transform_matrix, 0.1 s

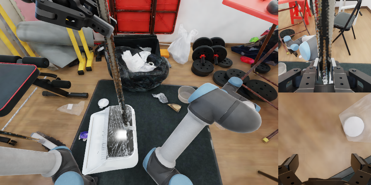R 561 -666 49, 0 0 -100, -80 60 0, 85. L 194 8 844, -5 -83 -55, -100 6 0, 17. Camera -55 -60 953, 64 1 -77, 2 -100 1
right matrix: -0.595 -0.804 -0.004 0.561 -0.804 0.595 -0.002 -0.666 0.004 0.002 -1.000 0.049; gripper: 0.085
left matrix: -0.035 -0.998 -0.054 0.194 -0.552 0.064 -0.831 0.008 0.833 0.000 -0.553 0.844; gripper: 0.017

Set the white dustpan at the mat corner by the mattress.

right matrix: -0.597 -0.802 -0.004 0.561 -0.802 0.597 -0.003 -0.666 0.005 0.002 -1.000 0.049
left matrix: -0.075 -0.991 -0.113 0.174 -0.549 0.136 -0.825 -0.009 0.832 0.000 -0.554 0.841; gripper: 0.000
